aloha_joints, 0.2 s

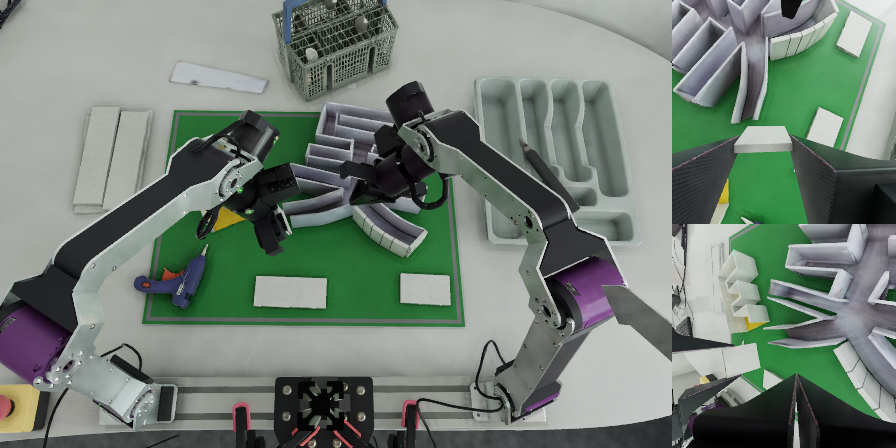R joints 23 108 78 -46 -34 23, 318 -49 130, -6 58 -81, 6 -81 -58, 0. L joints -30 99 70 -49 12 37, 293 80 125, 8 -29 -95, -93 -37 3, 43. Camera 0 -6 861, 35 -2 -94, -1 -100 1
[-0.531, 1.726, 1.230, -0.851, 0.207, 0.648, 0.49, 0.403, 1.892, 1.357, -0.806, -0.592, 0.404, 0.00]

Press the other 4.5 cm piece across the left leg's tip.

[-0.537, 1.810, 1.337, -0.919, 0.145, 0.587, 0.00, 0.381, 1.969, 1.491, -0.902, -0.502, 0.360, 0.00]
